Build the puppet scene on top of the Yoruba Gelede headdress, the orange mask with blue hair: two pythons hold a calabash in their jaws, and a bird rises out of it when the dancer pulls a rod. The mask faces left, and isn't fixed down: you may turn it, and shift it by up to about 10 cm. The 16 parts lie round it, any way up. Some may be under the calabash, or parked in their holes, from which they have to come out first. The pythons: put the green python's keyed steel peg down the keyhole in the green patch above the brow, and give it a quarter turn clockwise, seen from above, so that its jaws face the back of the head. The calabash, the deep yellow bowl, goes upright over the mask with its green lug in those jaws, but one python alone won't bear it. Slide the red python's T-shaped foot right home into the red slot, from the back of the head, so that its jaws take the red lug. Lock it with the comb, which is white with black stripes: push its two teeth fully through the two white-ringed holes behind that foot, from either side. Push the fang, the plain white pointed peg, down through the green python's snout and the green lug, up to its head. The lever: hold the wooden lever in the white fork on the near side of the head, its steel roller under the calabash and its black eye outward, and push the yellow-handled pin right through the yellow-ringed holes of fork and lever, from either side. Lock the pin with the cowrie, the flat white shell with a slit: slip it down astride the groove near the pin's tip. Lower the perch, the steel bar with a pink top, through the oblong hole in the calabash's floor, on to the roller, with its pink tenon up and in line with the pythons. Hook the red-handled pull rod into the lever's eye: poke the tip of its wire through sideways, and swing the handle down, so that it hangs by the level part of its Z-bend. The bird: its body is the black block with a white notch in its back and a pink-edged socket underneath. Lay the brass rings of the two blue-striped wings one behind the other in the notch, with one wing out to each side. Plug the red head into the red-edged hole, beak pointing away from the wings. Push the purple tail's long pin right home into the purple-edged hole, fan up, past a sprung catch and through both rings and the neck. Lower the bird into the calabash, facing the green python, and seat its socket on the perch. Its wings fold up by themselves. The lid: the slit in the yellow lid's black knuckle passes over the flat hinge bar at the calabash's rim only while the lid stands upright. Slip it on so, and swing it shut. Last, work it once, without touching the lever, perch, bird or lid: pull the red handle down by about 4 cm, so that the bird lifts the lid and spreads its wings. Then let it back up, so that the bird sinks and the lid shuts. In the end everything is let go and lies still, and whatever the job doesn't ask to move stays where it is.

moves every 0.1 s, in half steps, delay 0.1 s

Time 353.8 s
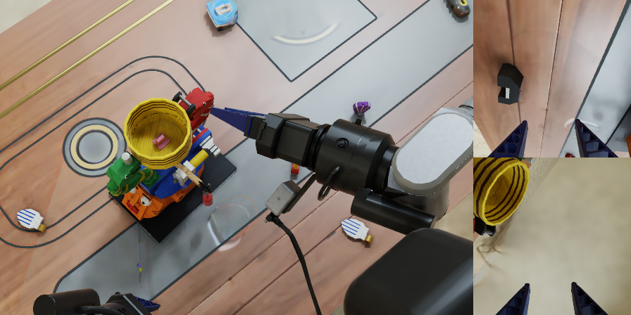C569 R494711348414532540454418466038e609687352 L473780285533593519430510571044e447710206

L539528486502520512500
L545528484500522511500
L528514490499514504500
L521510493501510504500
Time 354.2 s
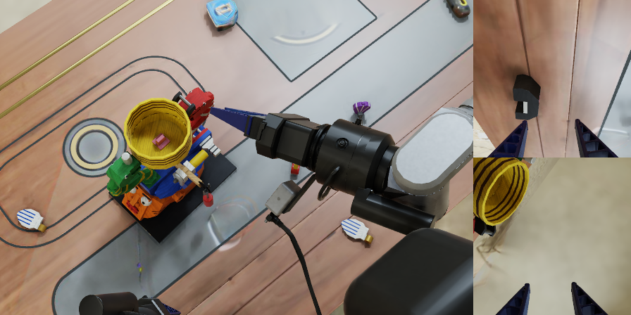C569 R494711348414532540454418466038e609687352 L480785283528595516439505579044e447711206

L519514493500510506500
L522514490500510506500e498518505
L519510493501508504500
L517508494501508502500
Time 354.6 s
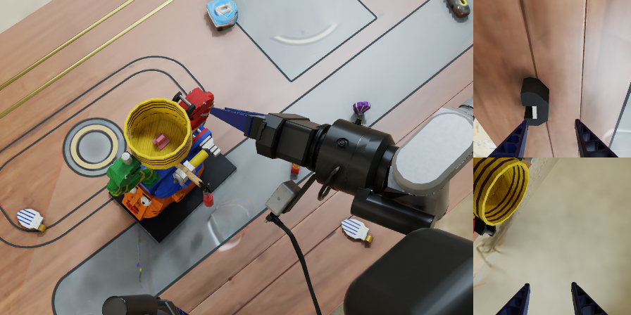C569 R494711348414532540454418466038e609687352 L484787281525596515444502583044e447713207

L516508496499508503500
L515508495499506503500
L513508495501506504500
L511508496501506504500
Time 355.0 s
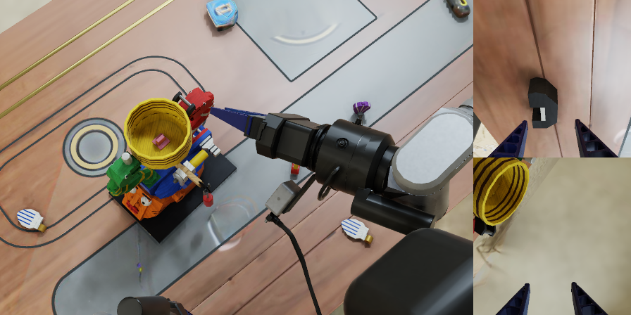C569 R494711348414532540454418466038e609687352 L486789280524596514448501585044e447714208

L509504497
L506502500
L503500501
hold
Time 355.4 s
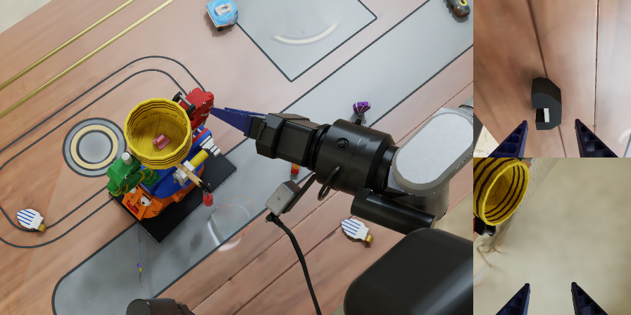C569 R494711348414532540454418466038e609687352 L487789280523596513449500586044e446715209

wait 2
L504514501
L508528499498500501500
L512534498
L512530498
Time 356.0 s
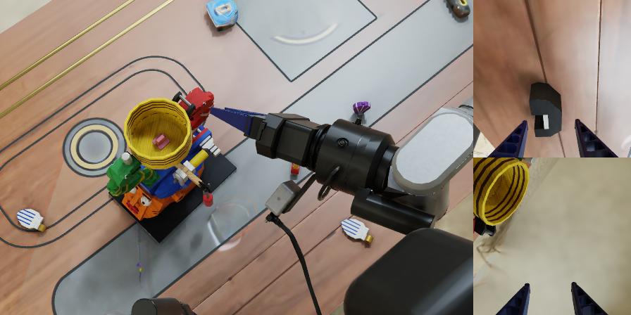C569 R494711348414532540454418466038e609687352 L488793280522597513449500586044e446717210

L510526498501500502500
L508522499
L508514499
L506514500
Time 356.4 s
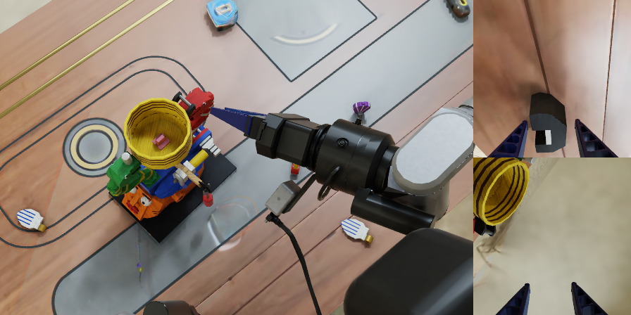C569 R494711348414532540454418466038e609687352 L489797281521597513450499586044e446720211

L504514501
L504516501
L504516501
L504510501
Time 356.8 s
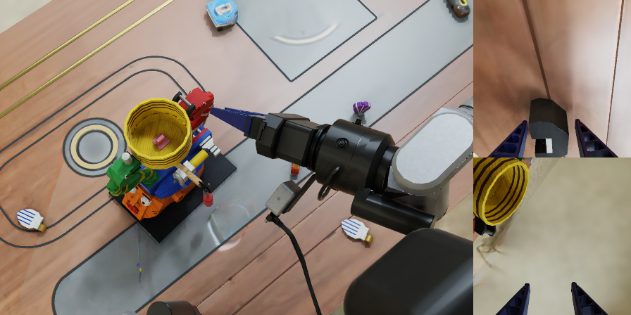C569 R494711348414532540454418466038e609687352 L490800281521597513450499586044e446722212

L502504499497500499460
L500502500497500499460
L500500500500500500470
L500500500500500500470
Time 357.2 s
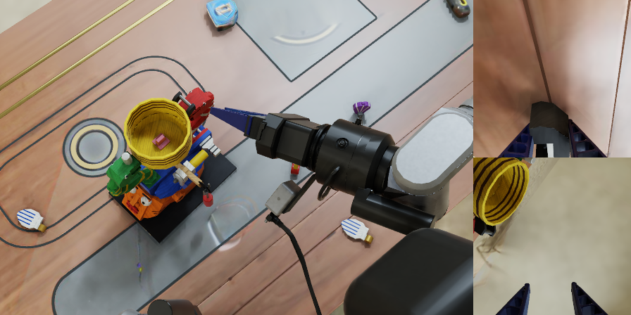C569 R494711348414532540454418466038e609687352 L490801281521597512450500586031e446722212

L500500500500500500470
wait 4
L500484500
L500468500
L498442511502498499490
L496426518503498497490
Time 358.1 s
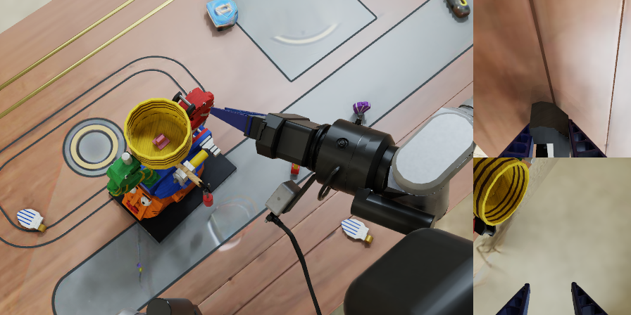C569 R494711348414532540454418466038e609687352 L491796281522597512449501586031e446720212

L490416548507492491490
L488414572510488486490
L488414585511486483490
L489414583510486481490
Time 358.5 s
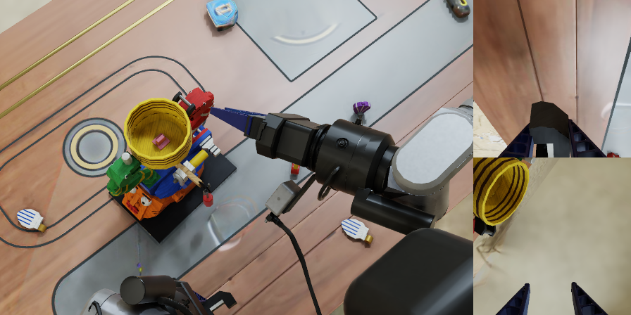C569 R494711348414532540454418466038e609687352 L490780291529594517444502583031e446716216

L489414583510486481490
L489412583510484481490
L489412583510484481490e501508551
L489412583510486481490e504506552
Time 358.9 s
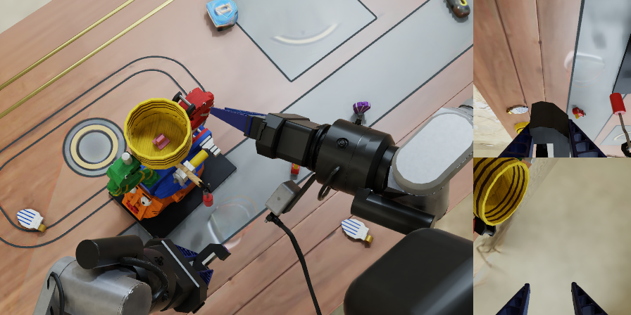C569 R494711348414532540454418466038e609687352 L488763307539588526437505577031e445715224

L491412582512486481490
L491412580512484481490
L491414580510486480490
L491412580510486480490
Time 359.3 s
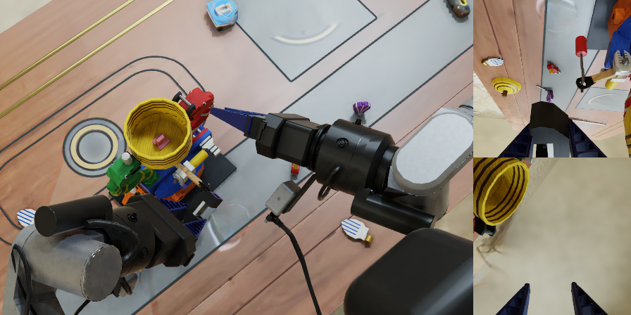C569 R494711348414532540454418466038e609687352 L486746323548580537430509571031e447715235

L491412580510484481490
L491412580510486481490
L493412579510486480490
L491410580510486480490
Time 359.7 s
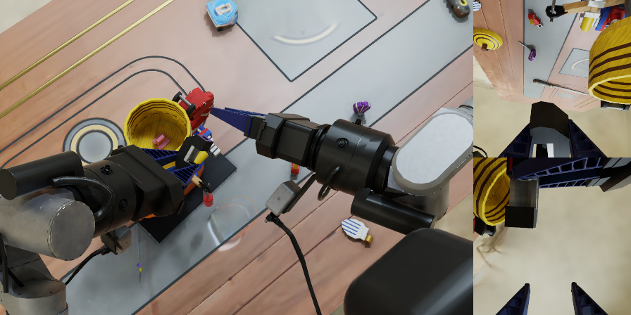C569 R494711348414532540454418466038e609687352 L485728339554570547425515564031e450711246

L494446547507492489490
L499480515
hold
hold
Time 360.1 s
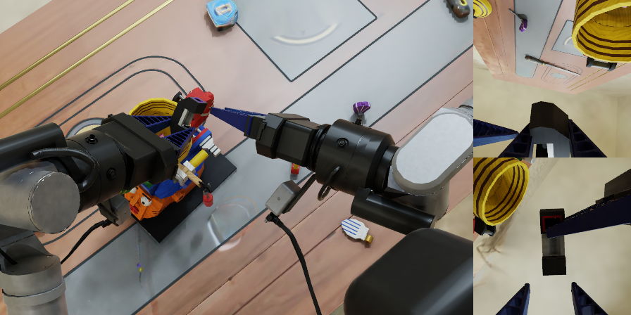C569 R494711348414532540454418466038e609687352 L484719347556565552423518561031e453707253

R491502503
R481504507
R472508510501500497500
R470510511
R474508510
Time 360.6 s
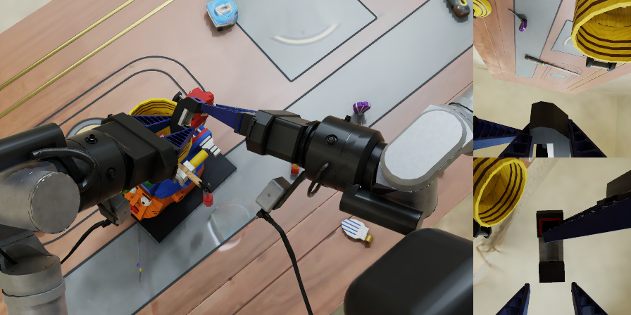C569 R490711350414532541453419465038e606687353 L484719347556565552423518561031e453707253

R479510507
R483508506
R485508505
R487508505
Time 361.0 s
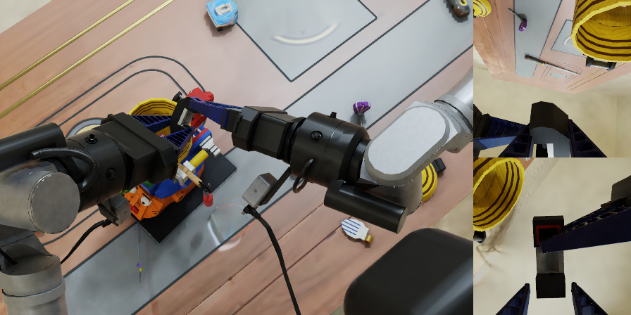C569 R486712352415532541453419465038e602688354 L484719347556565552423517561031e453707253

R490506502
R490506502
R488506502
R491506503
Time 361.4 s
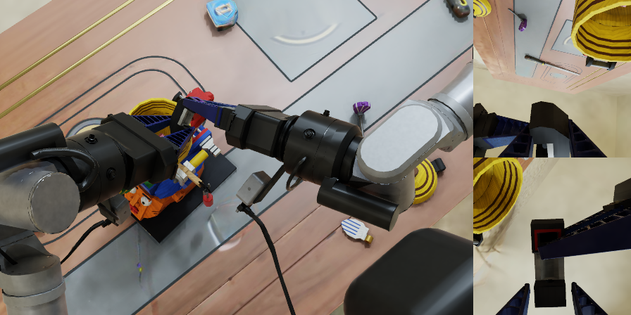C569 R484713353415532541453419465038e601689354 L484719347556565552423517561031e453707253

R494504500499500498462
R497504499500500500462
R499502496500500500476
R499502498500500500477
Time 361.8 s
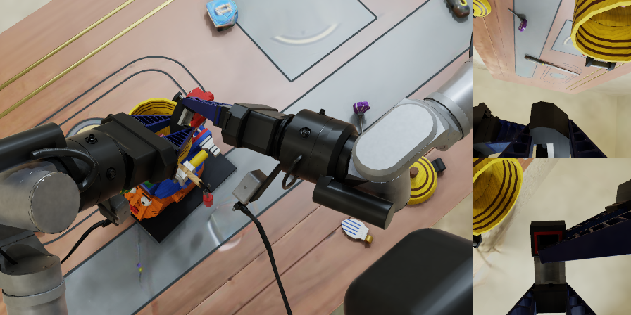C569 R483713353415532541453419465024e600689354 L484719347556565552423517561031e453707253

R499502498499500498477
R499502498499500498477
R499504498
R499504498
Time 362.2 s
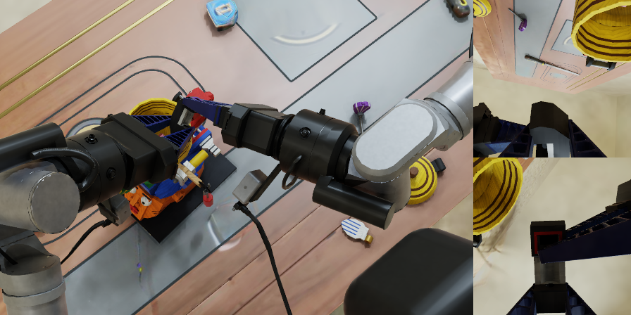C569 R483713353415533541453419466024e600689354 L484719347556565552423518561031e453707253

R499504498
R499504498
R499504498
R499502498
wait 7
L500500500500500500514
L500500500500500500508
L500500500499500498507
R500494500
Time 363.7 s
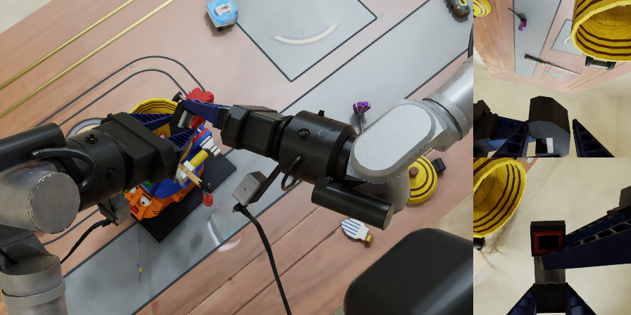C569 R483714353415534541452419466024e600689354 L484719347556565552423517561039e453707253

R500496500
hold
L493494492
L486486486
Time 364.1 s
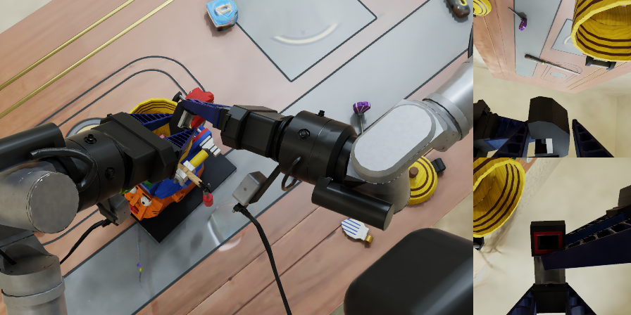C569 R483714353415533541452419466024e600689354 L484719347556564552423518561039e453707253

L475472479
L469466473
R505512496494504500490 L464484464500498511500
R511524490487510498490 L465508457498498518500
